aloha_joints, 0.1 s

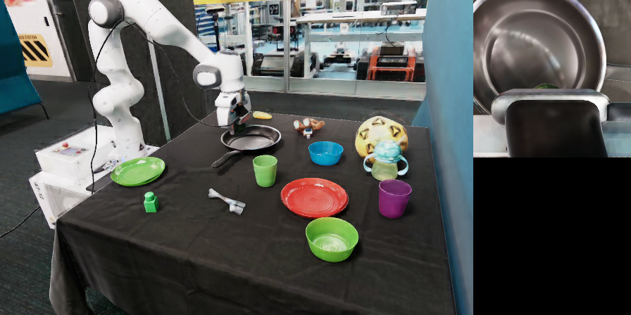R joints 9 -1 1 -138 0 140 56, 487 84 89, 3 1 -100, -3 -100 -1, 60. Camera 1008 -912 554, -42 78 -47, 90 44 -7
[0.155, -0.026, 0.010, -2.411, 0.004, 2.446, 0.984, 0.73]

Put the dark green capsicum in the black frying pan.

[0.176, 0.094, 0.028, -2.282, -0.014, 2.412, 1.054, 0.24]
